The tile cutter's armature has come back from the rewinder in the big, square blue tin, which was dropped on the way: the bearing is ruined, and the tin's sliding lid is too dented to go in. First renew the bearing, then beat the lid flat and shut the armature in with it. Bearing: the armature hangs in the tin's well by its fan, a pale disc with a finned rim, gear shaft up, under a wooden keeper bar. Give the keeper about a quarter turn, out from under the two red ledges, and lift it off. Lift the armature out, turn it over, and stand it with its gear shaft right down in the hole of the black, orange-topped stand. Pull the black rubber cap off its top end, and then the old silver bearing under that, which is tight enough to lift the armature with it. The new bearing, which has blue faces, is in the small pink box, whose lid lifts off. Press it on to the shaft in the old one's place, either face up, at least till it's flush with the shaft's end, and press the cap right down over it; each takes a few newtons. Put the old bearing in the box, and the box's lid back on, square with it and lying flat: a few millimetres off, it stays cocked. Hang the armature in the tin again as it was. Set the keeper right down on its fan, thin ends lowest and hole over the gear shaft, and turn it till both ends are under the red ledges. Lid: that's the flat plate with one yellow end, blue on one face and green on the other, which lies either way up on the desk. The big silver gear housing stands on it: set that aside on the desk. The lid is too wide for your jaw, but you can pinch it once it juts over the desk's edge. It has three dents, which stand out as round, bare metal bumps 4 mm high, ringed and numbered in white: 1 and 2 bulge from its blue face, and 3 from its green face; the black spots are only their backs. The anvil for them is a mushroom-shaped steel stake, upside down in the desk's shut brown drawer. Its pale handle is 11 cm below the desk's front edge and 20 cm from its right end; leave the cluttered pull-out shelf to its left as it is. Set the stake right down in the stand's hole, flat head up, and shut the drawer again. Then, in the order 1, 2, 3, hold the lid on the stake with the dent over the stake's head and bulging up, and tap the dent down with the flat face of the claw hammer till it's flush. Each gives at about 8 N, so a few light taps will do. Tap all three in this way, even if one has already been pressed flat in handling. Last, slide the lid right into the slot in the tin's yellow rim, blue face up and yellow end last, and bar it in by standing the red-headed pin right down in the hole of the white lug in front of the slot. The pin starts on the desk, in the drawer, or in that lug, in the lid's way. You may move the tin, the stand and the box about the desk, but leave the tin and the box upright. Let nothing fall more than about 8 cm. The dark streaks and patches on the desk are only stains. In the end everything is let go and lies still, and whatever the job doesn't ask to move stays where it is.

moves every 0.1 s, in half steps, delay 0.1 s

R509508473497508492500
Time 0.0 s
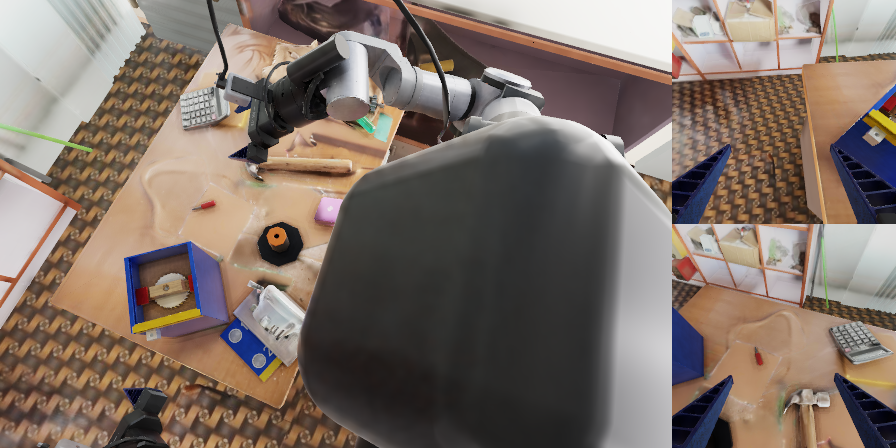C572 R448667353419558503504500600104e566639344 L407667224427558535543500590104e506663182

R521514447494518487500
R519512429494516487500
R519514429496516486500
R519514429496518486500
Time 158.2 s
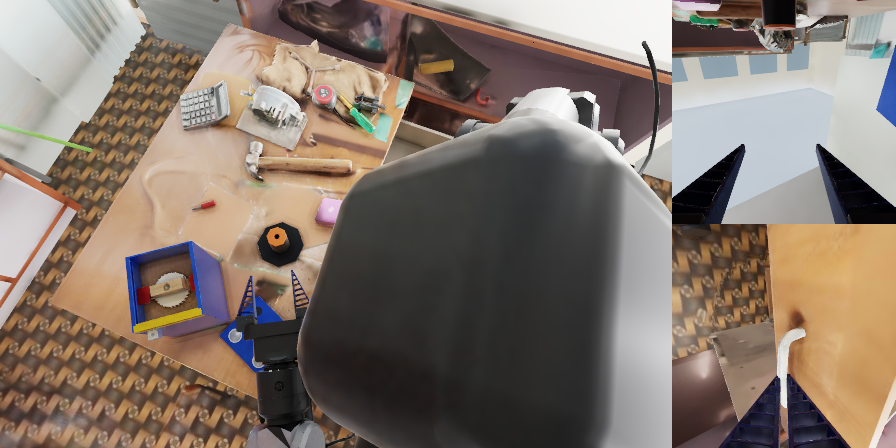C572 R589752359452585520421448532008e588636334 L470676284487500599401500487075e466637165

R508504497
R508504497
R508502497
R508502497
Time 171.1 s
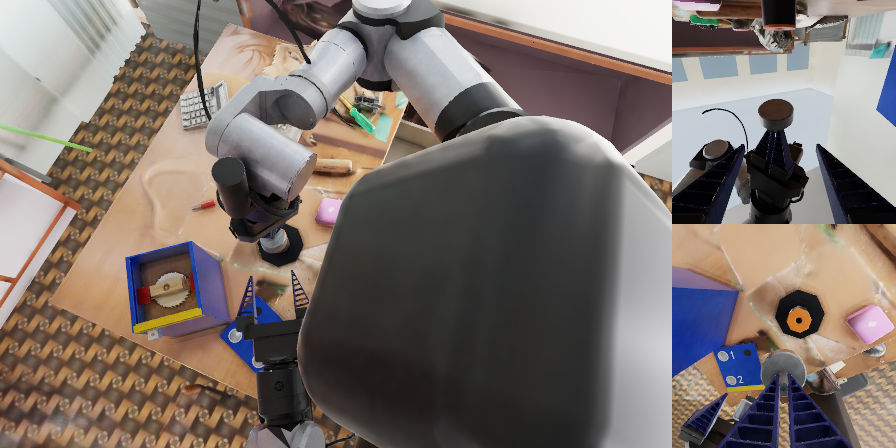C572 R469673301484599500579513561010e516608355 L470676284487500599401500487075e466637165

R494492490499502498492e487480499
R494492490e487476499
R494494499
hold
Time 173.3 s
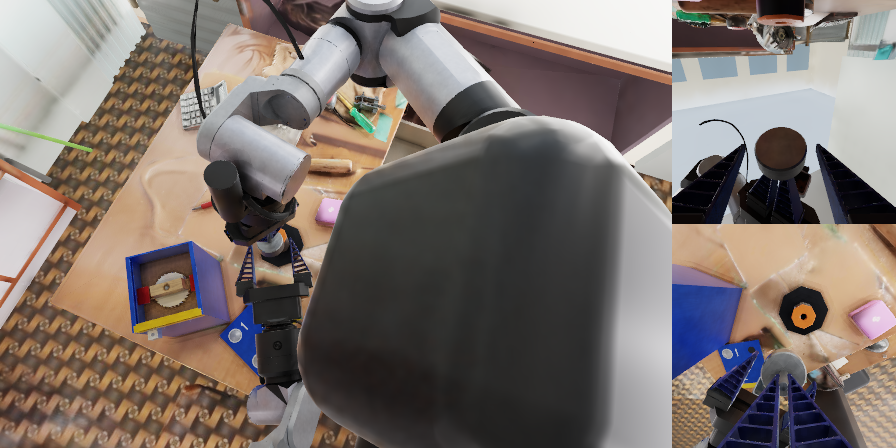C572 R468672300485599500579512560010e514606354 L468676300487500599401500487075e466642177

L499498503500500500460
L499498503500500500460
L501498502500500500460
L501498502500500500460
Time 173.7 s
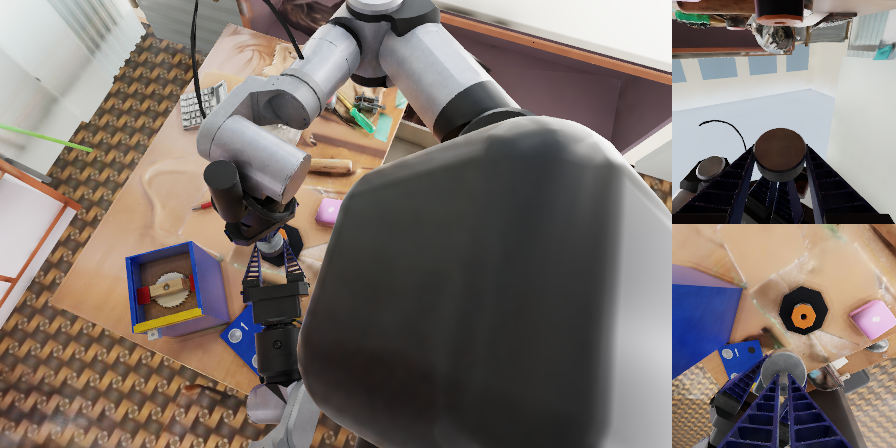C572 R468672300485599500579512560010e514606355 L468676300487500599401500487050e466642177

L501498502500500500460
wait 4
R499500498498500501522
R500500500498500501522
R503502501500500500515
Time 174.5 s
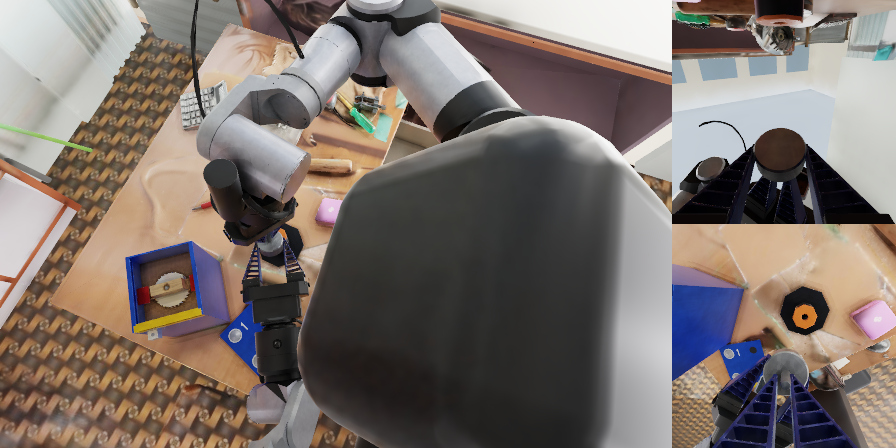C572 R468671299484599499579513560029e514606355 L468676301487501599401500487050e466642177

R503502501
R503502501
hold
hold
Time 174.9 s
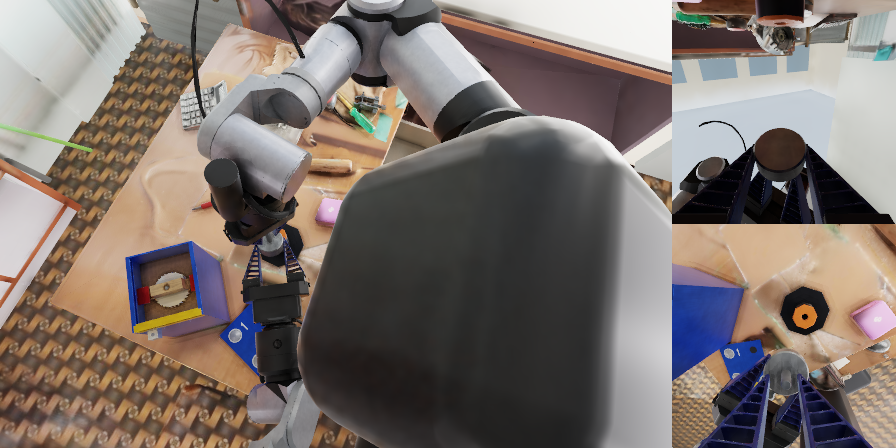C572 R468672299484599499579513560030e515605355 L468676301487501599401500487050e466642177

R505478504
R511454507
R510478531505500504500
R514516553509498506500
R513520536e535486518
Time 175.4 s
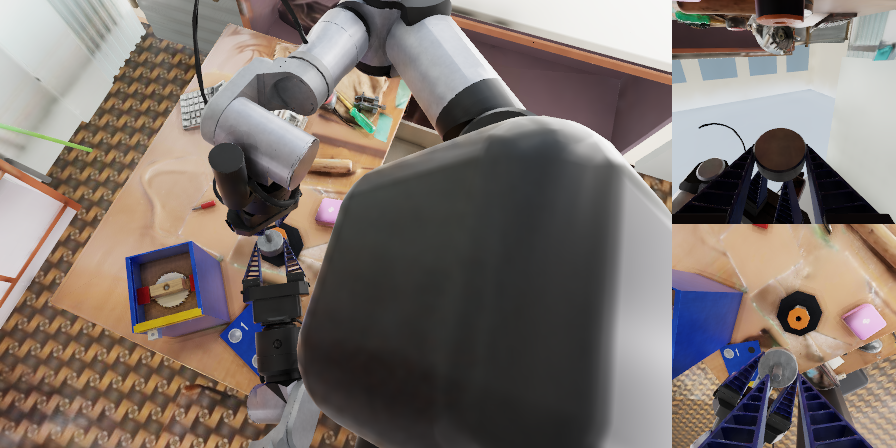C572 R470668306482598502579513560030e519602358 L468676301487500599401500487050e466642177

R515522535504500502500e534486517 L500500500504500472490
R515530550505498504500 L500500500507500444490
R523540559508498502500 L502502499507500436490
R516526537506500501500 L500500500506500461490
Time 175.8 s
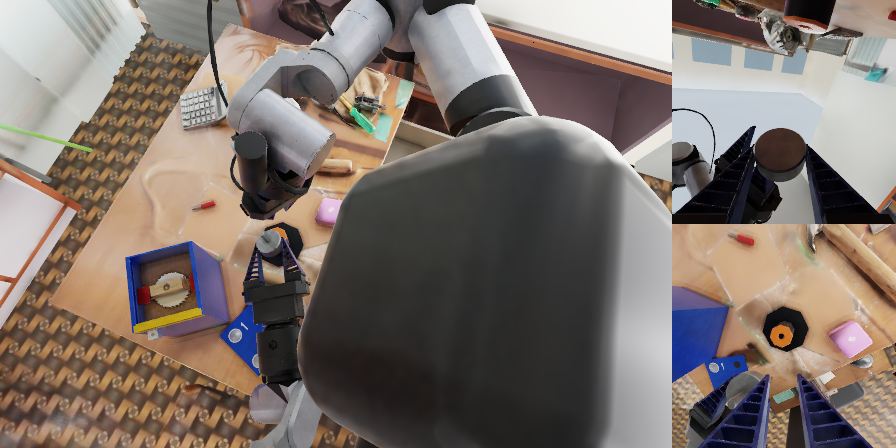C572 R473674315480598506578512561030e528600361 L468676300486501599407534487050e466642177

R518524536504498502500 L501498502506502461490
R517532550506498506500 L501500502507502444490
R525538560509500504500 L500500500508500438490
R521526537 L500500500506500461490
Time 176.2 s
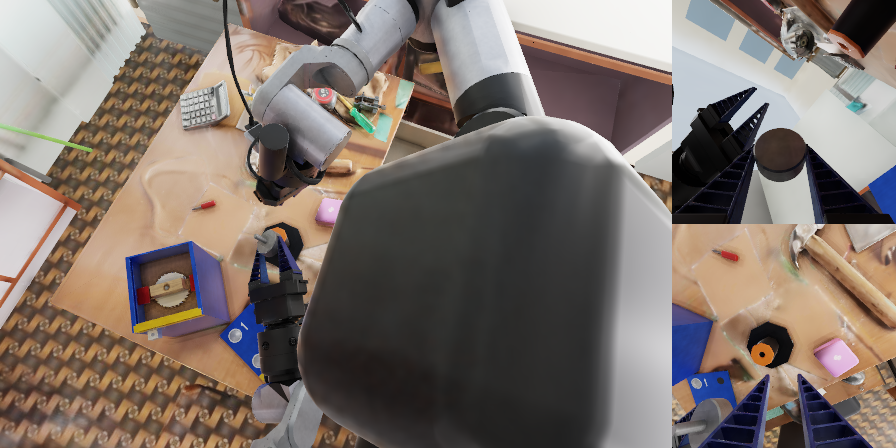C572 R476680325476597510577512562030e537597364 L468676301487500599427567490050e466642178

R526524533504498502471 L501500502504500462490
R530530545505498504470 L500500500506500442490
R543536553508500502485 L502500499507502436490
R527524532 L500500500504502462490
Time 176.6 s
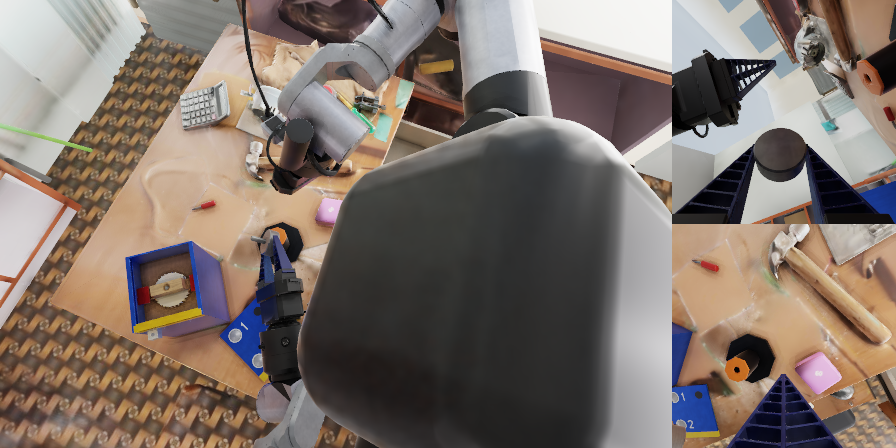C572 R483686334474595515576511564000e546593365 L468676301487500599460591495050e466642178

R536522527504498500500 L499502498504500462490
R542524537505498504500 L500502500507500444490
R557532542507500503500 L500502500507500436490
R540522527 L499502498503500460490
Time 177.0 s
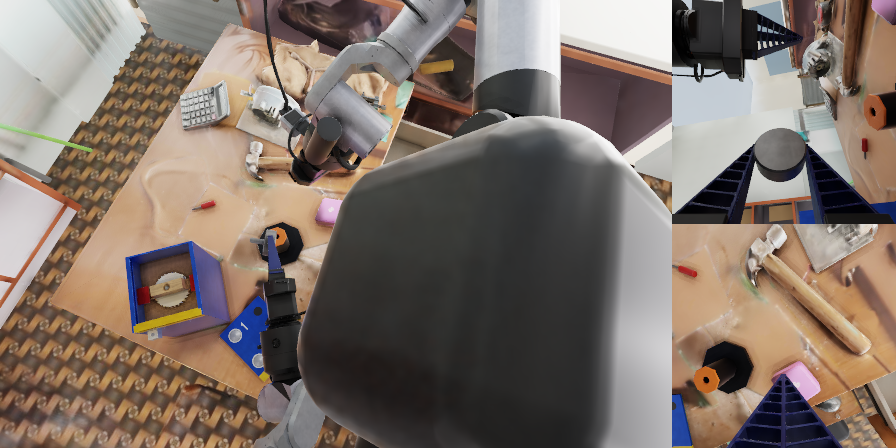C572 R489691341470594518575511565000e552589364 L469676301487500599495600499050e466641178

R543520520503498501500 L499500498504500462490
R550520530505498504500 L497500499507500444490
R568526533504500500500 L497500499507502436490
R545518519 L497500499504502462490
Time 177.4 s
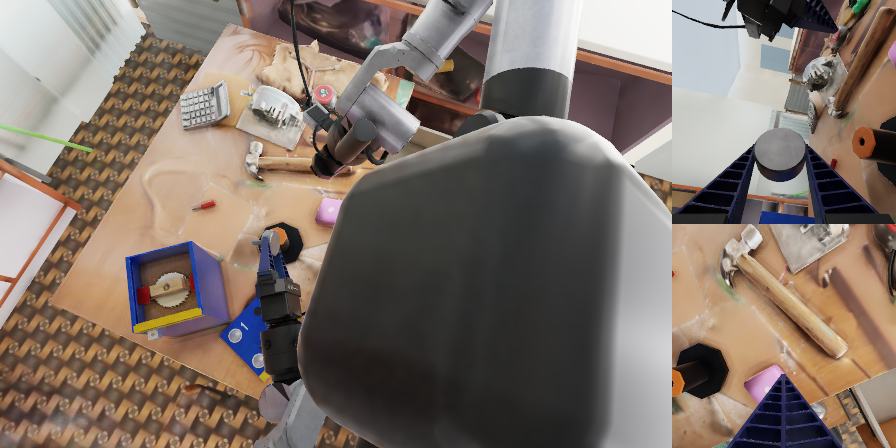C572 R499695347468593520575511566000e557583363 L469676301487500599534594504050e466641177

R545518519504500500500 L497500499504500462490
R553520528507498503500 L497500499507500444490
R570526532504500500500 L497498499508500438490
R548518520 L497500499504500462490
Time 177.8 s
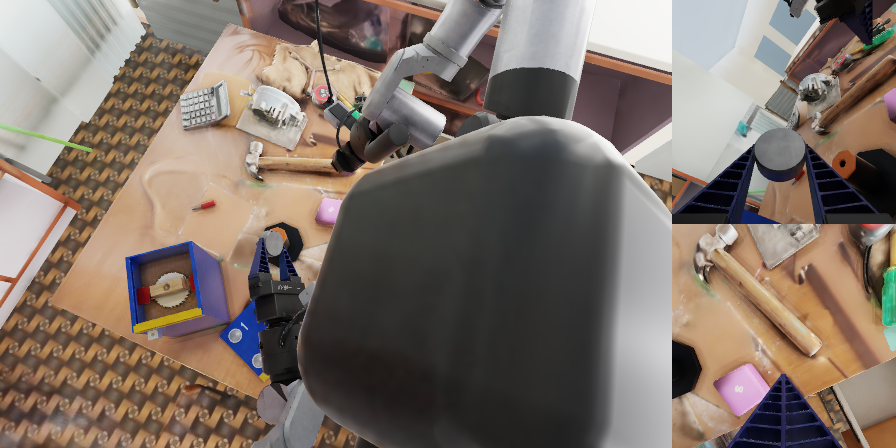C572 R510699352467591523574510566000e561579362 L469676301487500599568573509050e465640176

R545518524504500500500 L497500499503500460490
R551520529507498503500 L497500499506500442490
R571526534506500501500 L497498499508500438490
R547518522 L497498499504500462490
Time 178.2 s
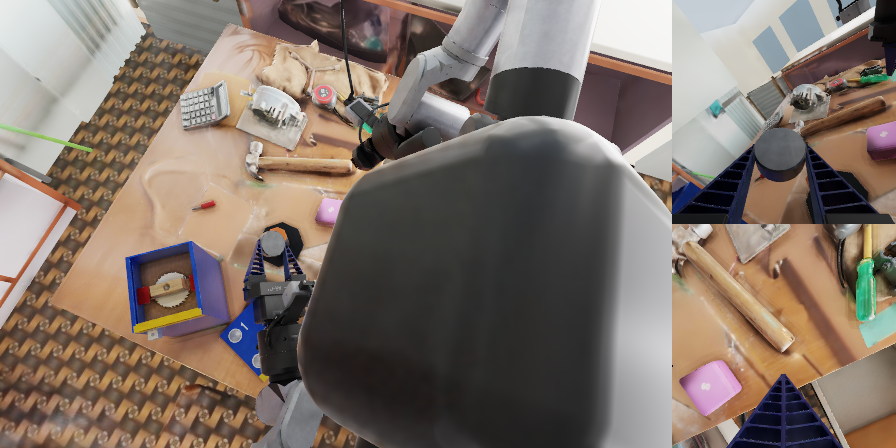C572 R518702357464590526573510567000e562577361 L469676301487500599590542512050e465640176

R548518524504500500500 L497500499504502462490
R552520531507498503500 L497500499507502444490
R571526534504500500500 L494500499507500439490
R547518522 L494500499504500462490
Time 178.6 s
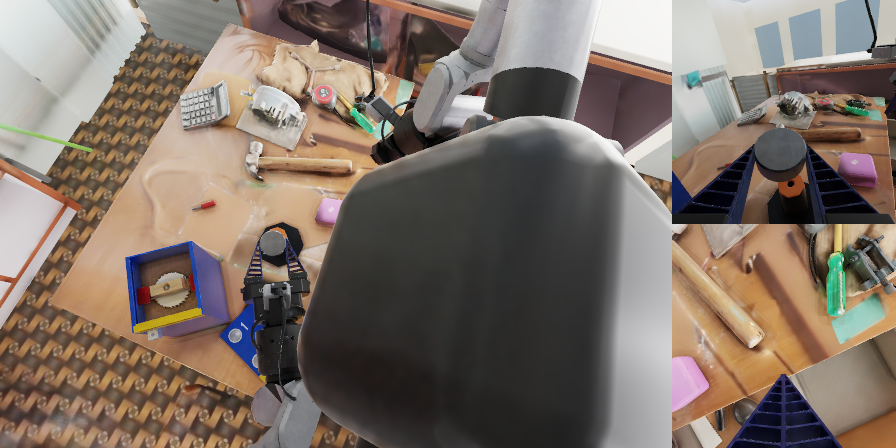C572 R528706363462588528573509568000e564578361 L469676301487500599599505513050e464639176

R546518521506500501500 L493516516491500489490
R553522524507498503500 L489532531481500500490
R572526528507500500500 L491530539480500498490
R547516522 L493520526487500499490
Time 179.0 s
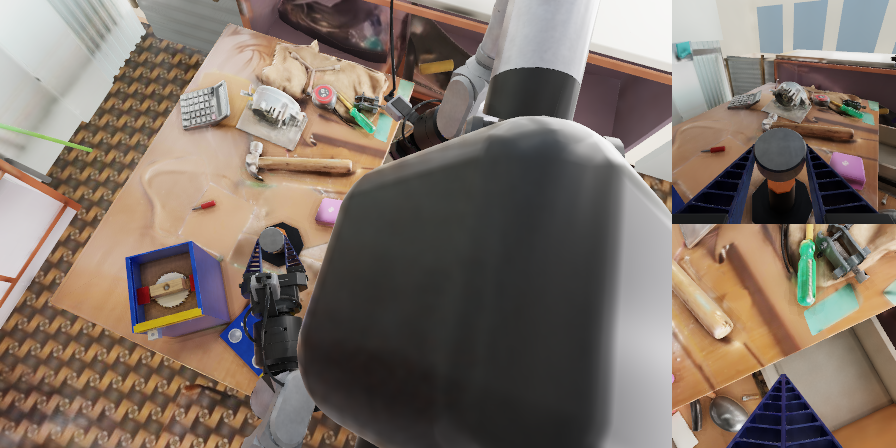C572 R538710368460586532572508569000e566582361 L467682305487512598599500513050e463639179

R549516510506500501500 L494520525487502501490
R556520507508498505500 L491532531479500501490
R577526506507498503500 L493532538478502499490
R551516506507498503500 L496520524487502499490
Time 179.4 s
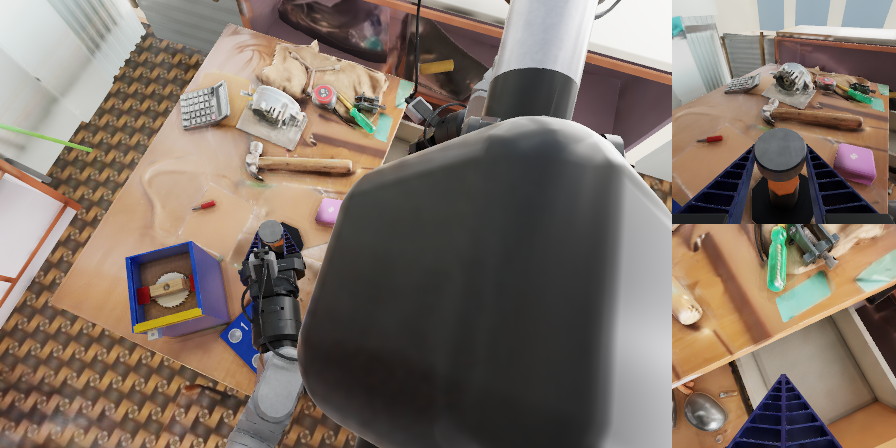C572 R549714369457583535571508570000e570588361 L467687312487524596599500513050e461637186

R552514496508500502500e533528489 L495506508
R557516486509498506500e543538485 L500504500
R572520483510498505500
R547512492508500502500
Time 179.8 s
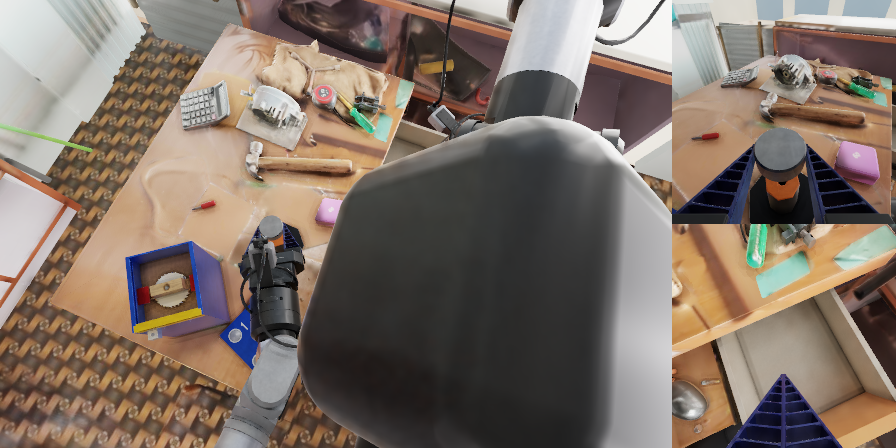C572 R560717367453579540570506571000e577595358 L466688312487526596599500513050e459636189

R546512483506500501500
R551512475509498506500
R569518464510498505500
R547510480507498503500
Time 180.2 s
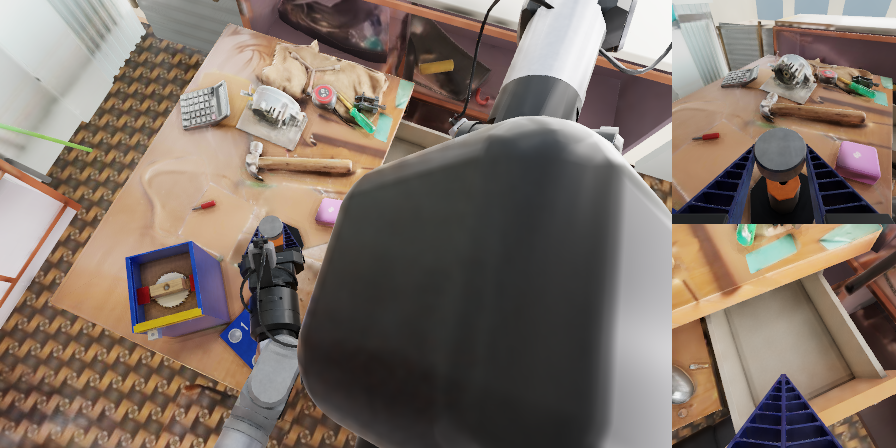C572 R570720362450575544570504572000e584604354 L466688313487526596599500513050e459635189

R546510479507498503500
R551512475510498505500
R565518461509500504500
R544510480507498503500
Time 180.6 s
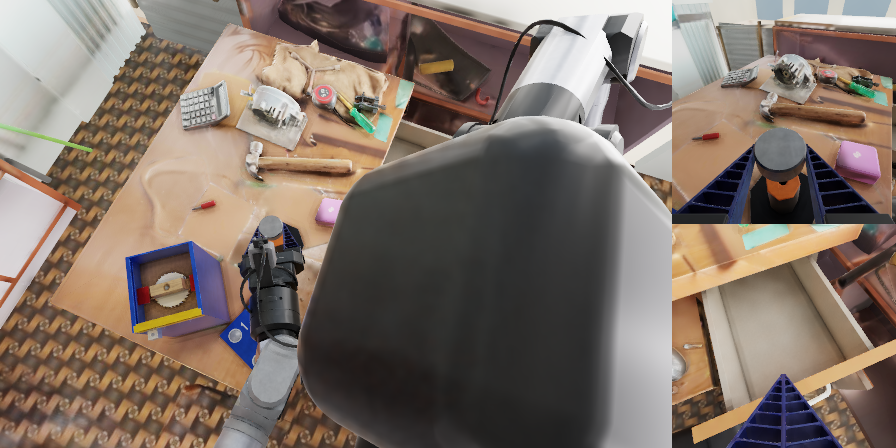C572 R580722356447570548569502572000e591612346 L466688313487526596599500513050e459635189

R544514480507498503500
R551518475510498505500
R546518471508498505500
R529530489507498503500
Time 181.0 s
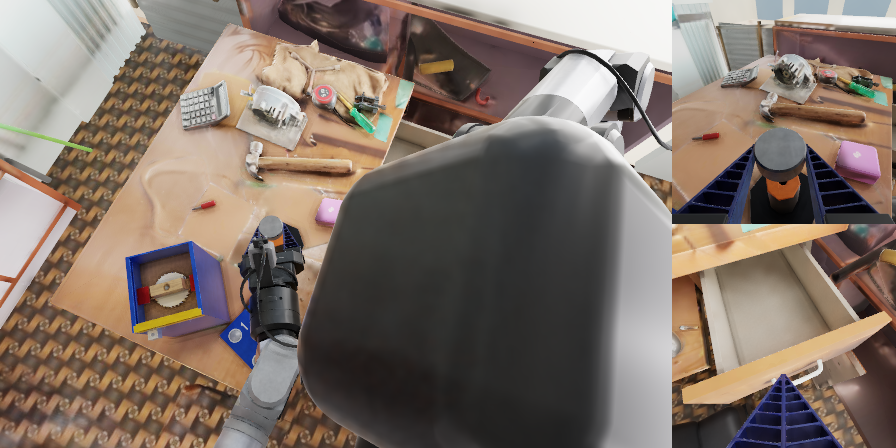C572 R589726351444566550568501573000e596621337 L466688313487526596599500513050e459635189

R517544494506498501500
R505530497
R496526505
R493532507
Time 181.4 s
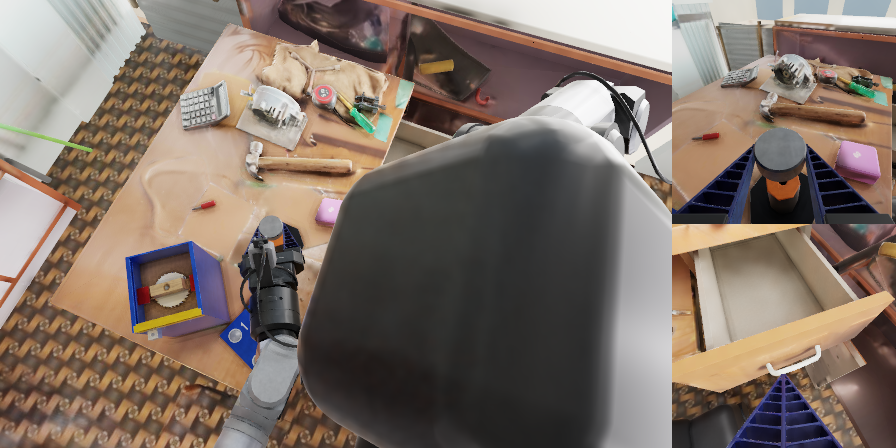C572 R592733350444565551567500574000e597628330 L466688313487526596599500513050e459635189

R489532505
R493524507
R494520506
R493516504
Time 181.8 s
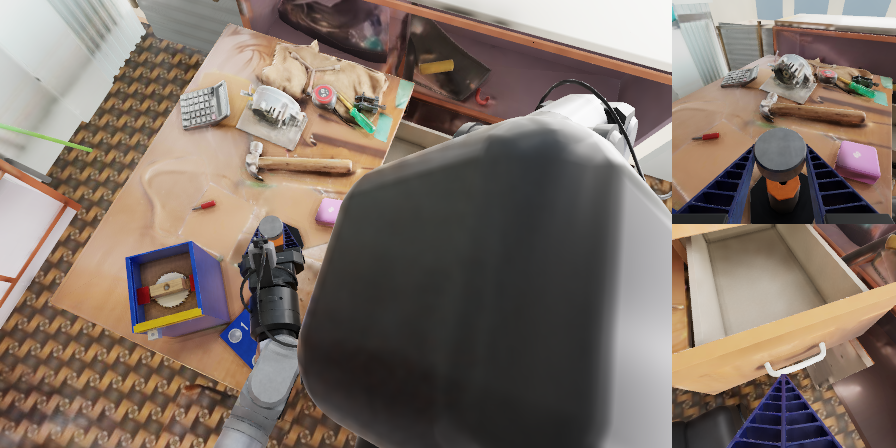C572 R590738350444565551567500574000e596633326 L466688313487526596599500513050e459635189

R493514504
R496514505
R496514505
R495512503
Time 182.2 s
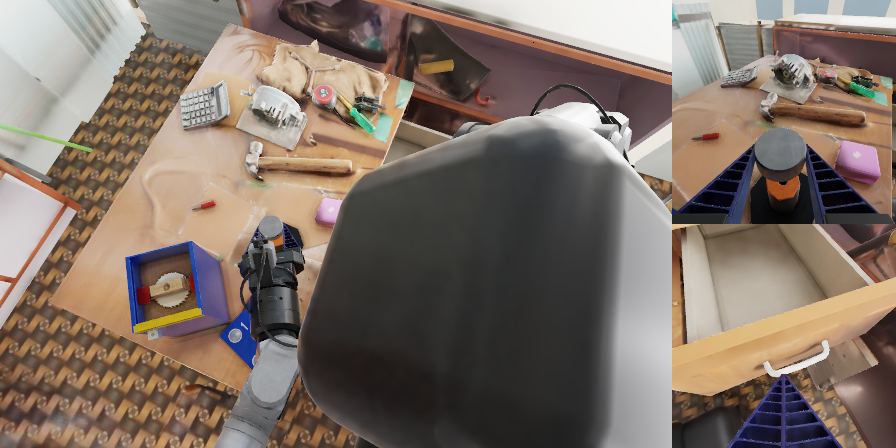C572 R590742351444565551567500574000e595635324 L466688313487526596599500513050e459635189

R495508503
R497504502
hold
hold
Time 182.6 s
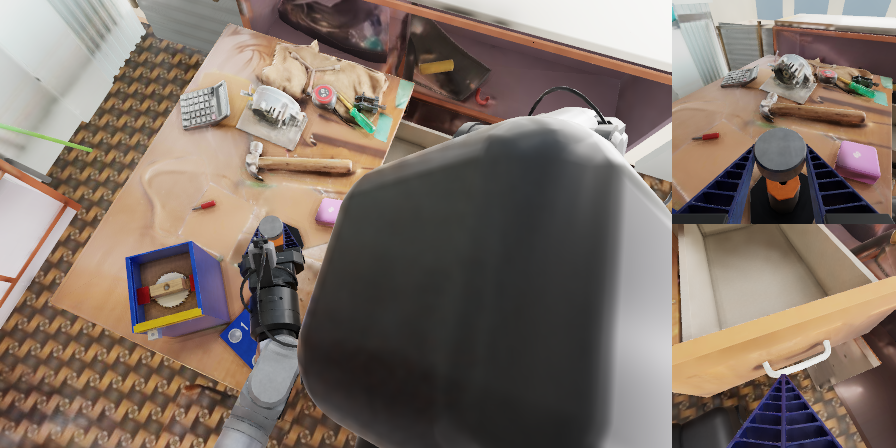C572 R590742351444565551567500574000e595636325 L466688313487526596599500513050e459635189

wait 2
R471500514
R444500523
R448498523
R450500517
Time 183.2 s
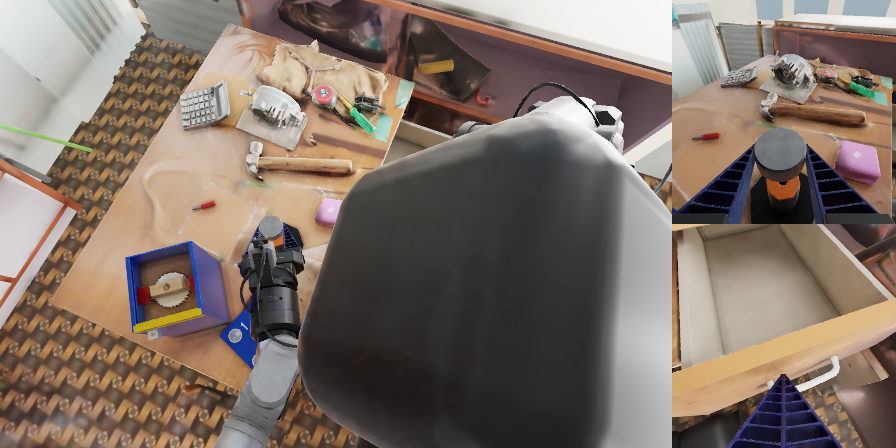C572 R583743354444565551568500574000e593634330 L466688313487526596599500513050e459635189

R435500524
R439498524
R441498523
R436498526
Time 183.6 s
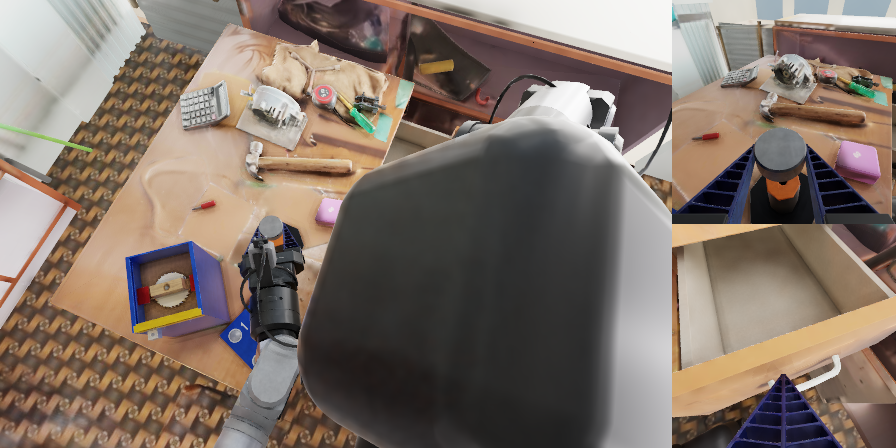C572 R573743358445566551568499574000e590632336 L466688313487526596599500513050e460636190

R443496522
R439496524 L500518500
R436498526 L501534502503500501490
R442496524 L499530498
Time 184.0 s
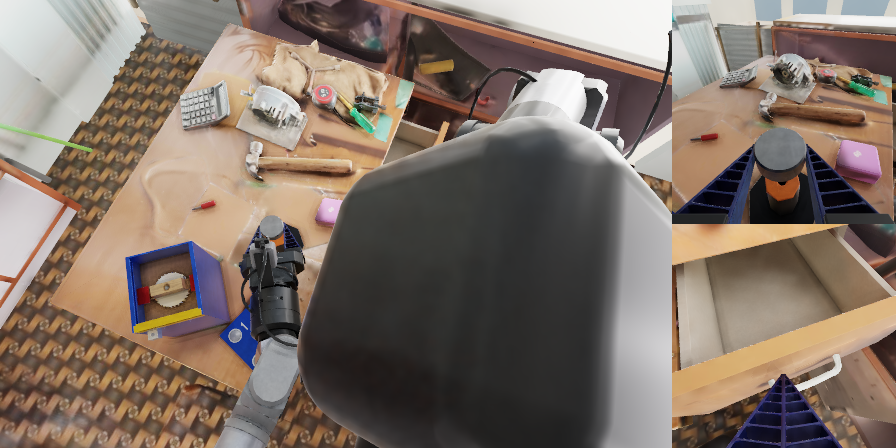C572 R563743362445566551568499574000e586630340 L467691313488525596599501512050e461637190

R438494525 L496520498
R434496527 L496510500
R442494524 L500508500
R438494525 L499508498
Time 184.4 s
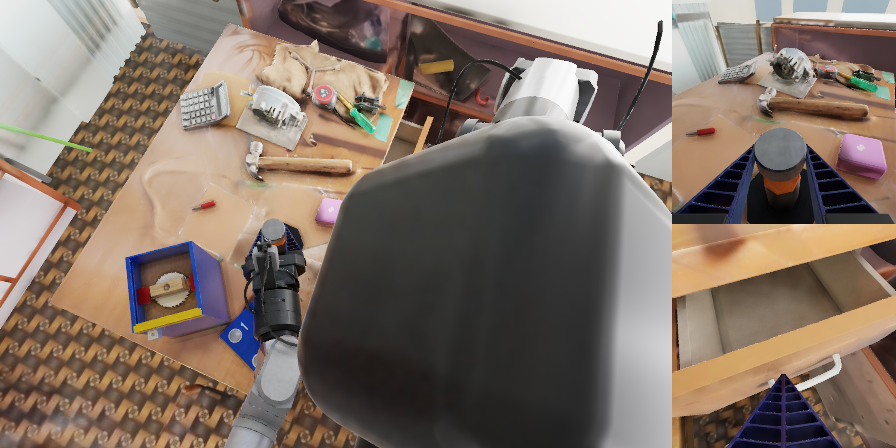C572 R551743366444565551568500574000e582629345 L466694313488525596599501512050e464641189

R436498526 L500510500
R442494524 L500508500
R444494523 L499508498
R448496523 L499508498
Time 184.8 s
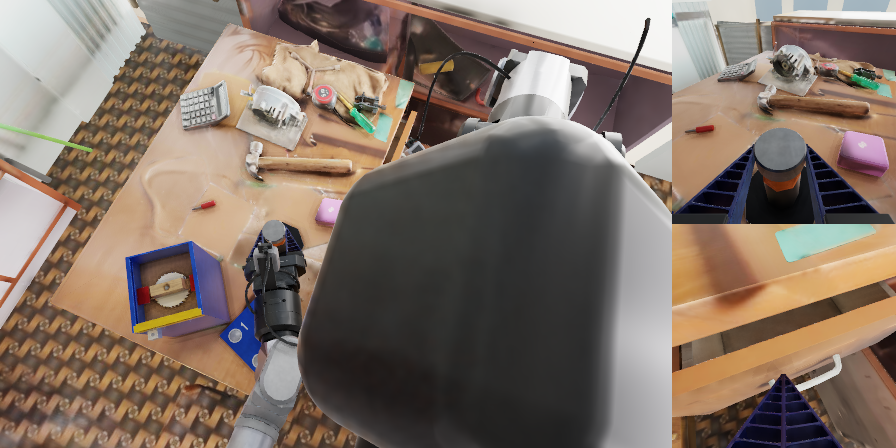C572 R542743370445566551568500574000e578628347 L466696313488525596599501512050e465642189

R446494522 L500508500
R458494517 L498504501
R466494514 L498510501
R470496512 L499518498
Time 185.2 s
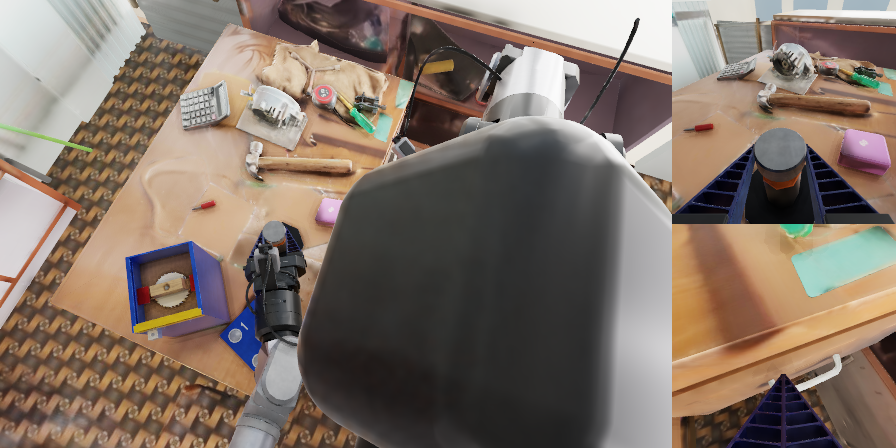C572 R535743373445566551568500574000e575628349 L466698313488525596599501512050e466643189

R470496512 L499518498
R479494508 L499510498
R482494509 L498508501
R482496509 L500510500
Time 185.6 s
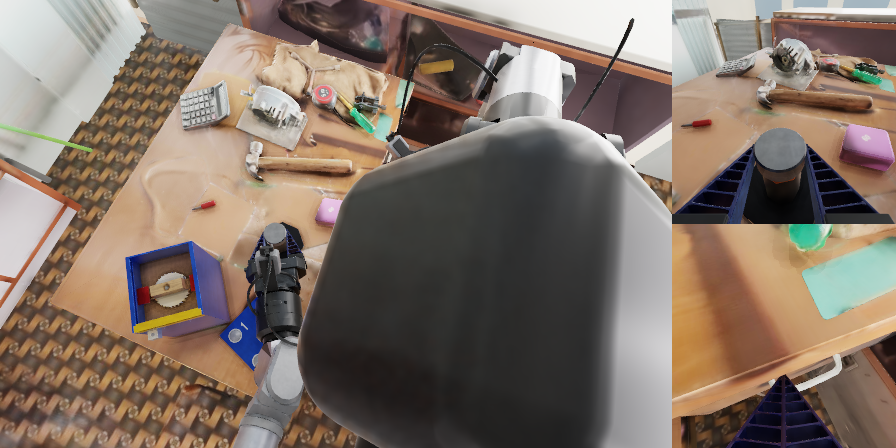C572 R532743374444566551568500574000e574628350 L466700313488525596599501512050e468645190

R478496509 L499512498
R478496509 L499512498
R480496510 L500512500
R482494509 L499510498
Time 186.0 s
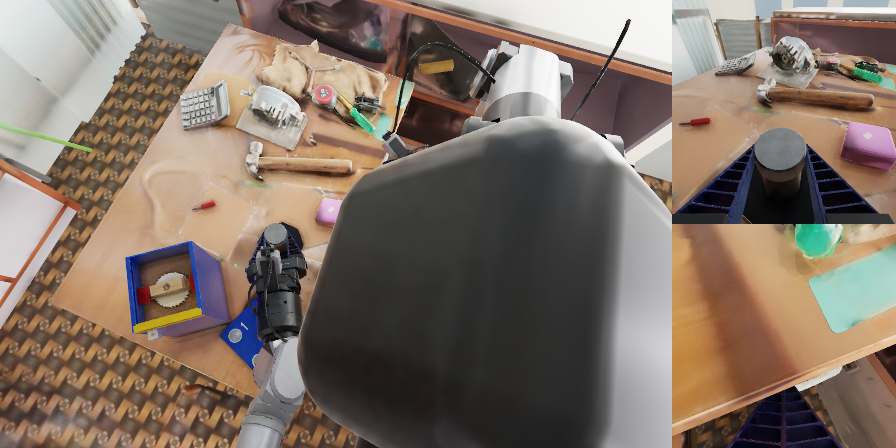C572 R530744375445566551568500574000e573628350 L466702313488524596599501512050e469646190

R482492509 L500508496
R484492508 L500508496
R484492508 L500508496
R484492508 L500508496
R484492508 L500508496
R484492508 L500508496
R484492508 L500508496
R484492508 L500506496
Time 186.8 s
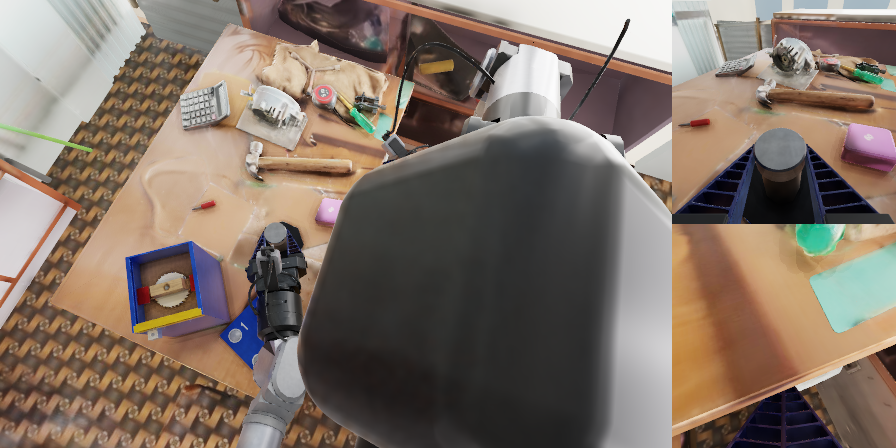C572 R530744375445566551568500574000e573628350 L466702313488524596599501513050e469646190

R484492508 L500506496
R484492508 L501506497
R484492508 L501506497
R484492508 L500506496
R484492508 L500508496
R484492508 L501506497
R484492508 L500506496
R508480497 L500506496497500499540
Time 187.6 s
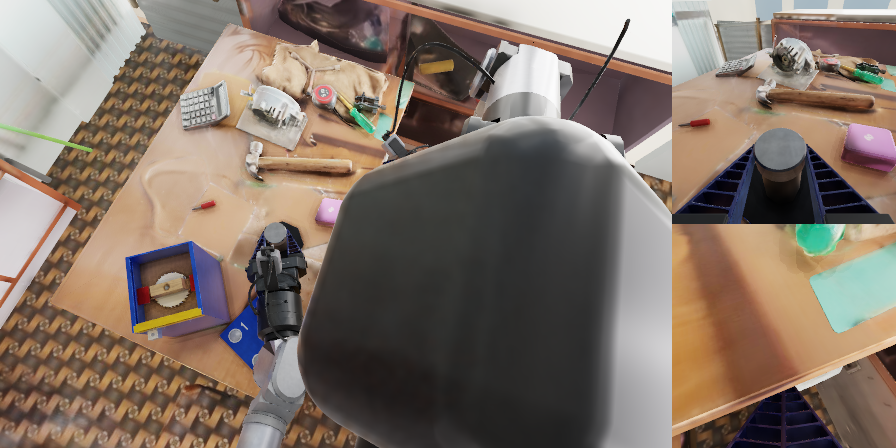C572 R530743375445566551568500574000e574627350 L466702313488524596599501513053e469646190

R534468486 L501506497497500499540
R553470479 L501504497500500500534
R548472475500496500500 L501490471500498500513
R531464478501492502500 L504480443
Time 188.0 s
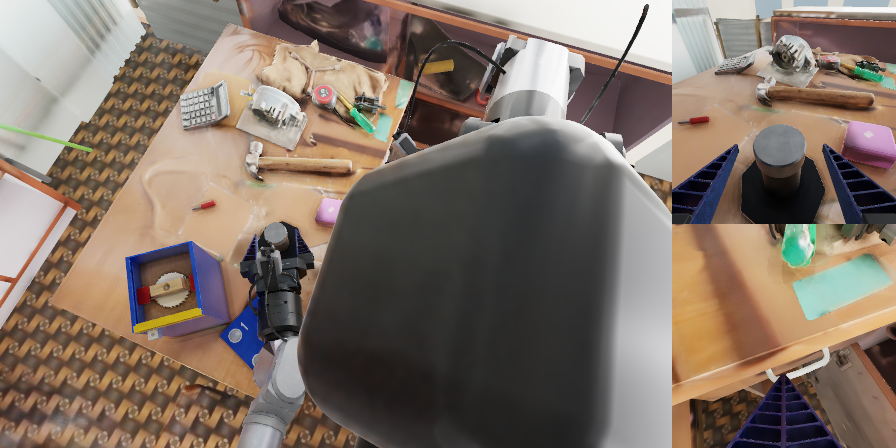C572 R537737372442564551567500575000e577623351 L466702311487525596599501513089e469645188

R523462481501492502500 L508474438499498498500
R514452477501488502500 L505486445498490497500
R504438476500484504500 L497496446495482496500
R501436478500482504500 L497504446495480496500
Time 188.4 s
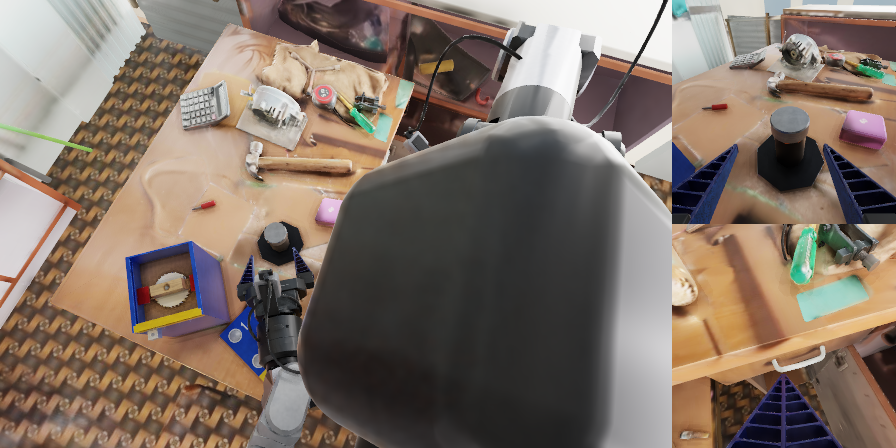C572 R539726368436561546559501581000e579616353 L465700298479528594598500521089e468643177

R493438478502482503500 L494504445495478496500
R482438478503480505500 L492510441491474494500
R481448481500484504500 L492508453494478494500
R468460487502484503540 L493508450494478494500
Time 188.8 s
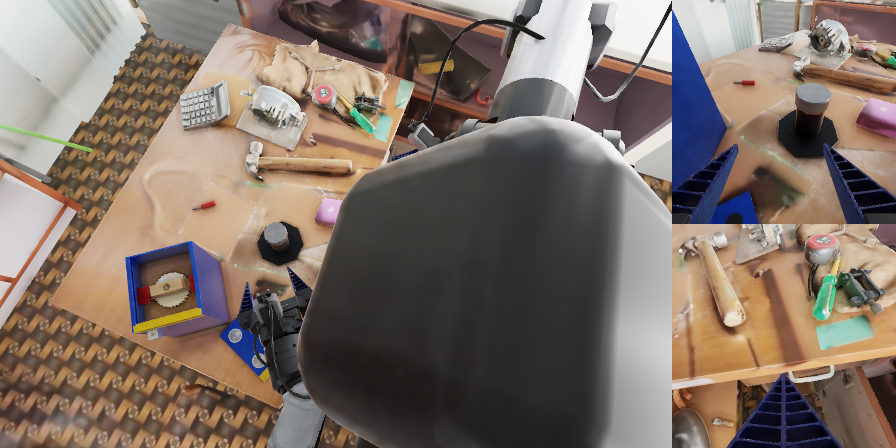C572 R535714364428558538548502588000e578607356 L463701287465533588593499538089e471643170

R449464487502482503540 L484514437491472494500
R457474492502486503540 L489510453492478495500
R450486499500488504524 L493506462495482496500
R436494500500488504511 L490504457495480496500
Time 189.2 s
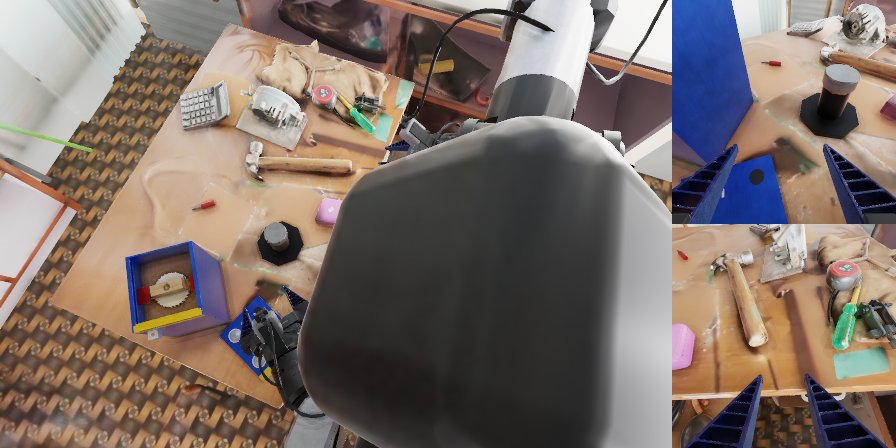C572 R527709362424557531538502592052e576602359 L460704276452539579585498553089e474645166

R422488504503486505500 L487510449492478495500
R453492501502492503500 L494504471496486498500
R454494503502492503500 L490506476496486498500e520510490
R441496499501490502500 L483508468496482498500
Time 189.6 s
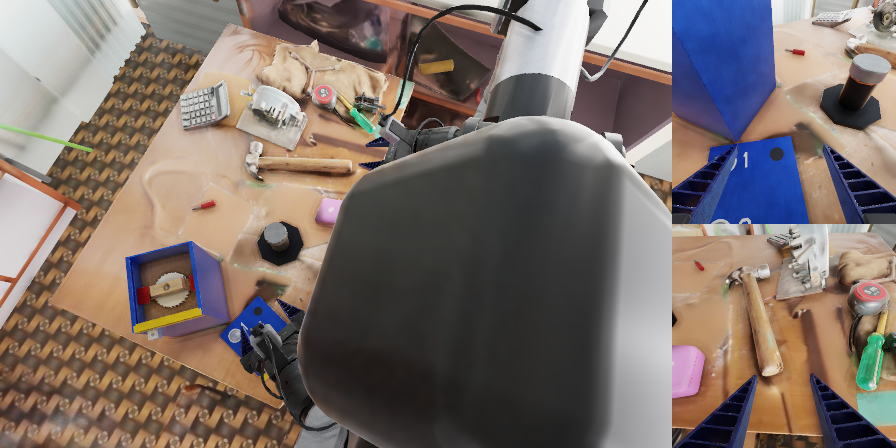C572 R513708362420554525530502595055e572602360 L457707267442544569576500565089e478646163

R424492503503488505500 L482510464495480496500
R450494503502492503500 L489506479496488498500
R451496505502492503500 L486506497499492498500
R438496503502488503500 L479510504499492498500
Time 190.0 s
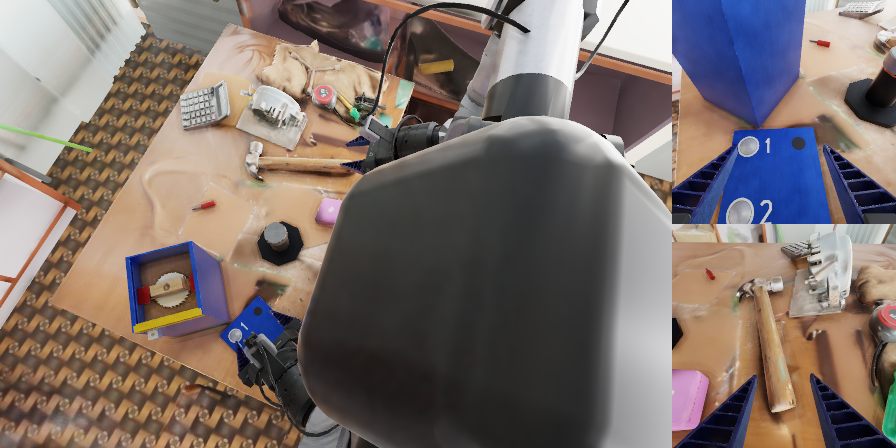C572 R503708363417553520525502597055e570602361 L455708263437546563571500571089e480647162

R424492503503486505500 L473512503497492499500
R452494502502492503500e497508499 L480506503
R452496502502492503500e497510499 L472508522
R443500503501490502500 L460518537
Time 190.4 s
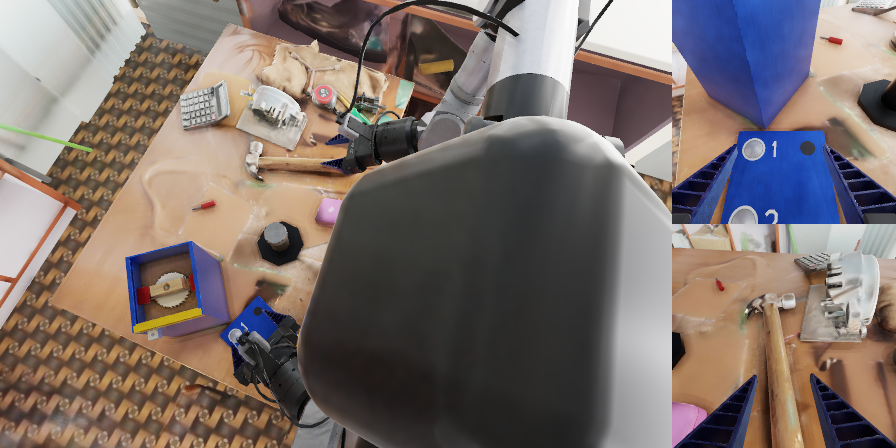C572 R489707363415550513516501599055e567604361 L449712265436548560568500573089e479648166

R425492504503488505500 L449516543
R450494503502492503500 L467510526
R452498502501494502500 L486500511
R438504503501492502500 L498500504
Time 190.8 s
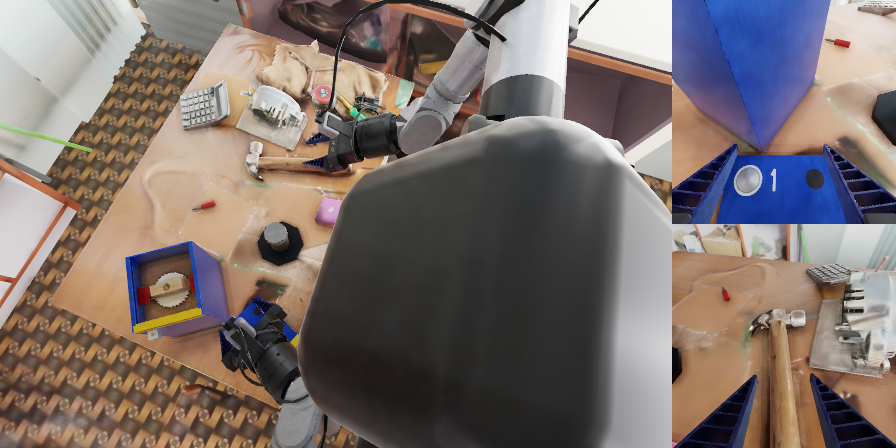C572 R479707363413549509511501599055e564607362 L444714269435547560568501573089e477649170

R428498505501492506500 L499498506
R451498505502496503500 L499496506
R463504504 L500496504
R464508503 L499496503
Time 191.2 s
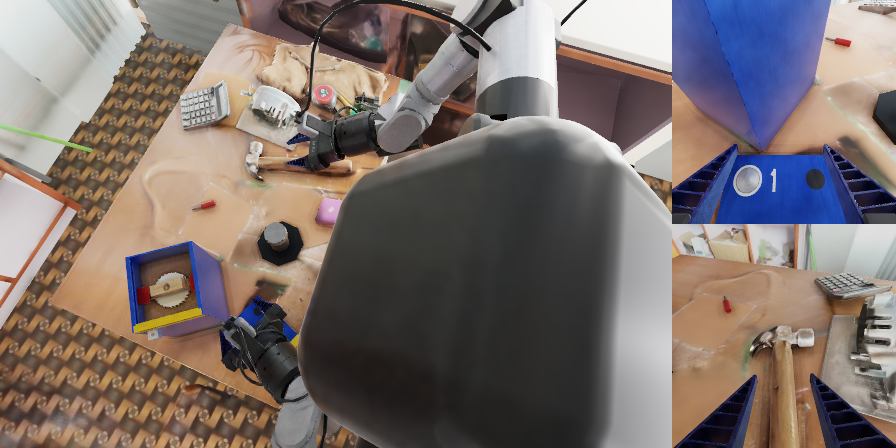C572 R468707364412547506507500600055e560611361 L444714269435547560568500573089e477649171

R464506503 L499498503
R472504504 L499498503
R476502503
R480502503
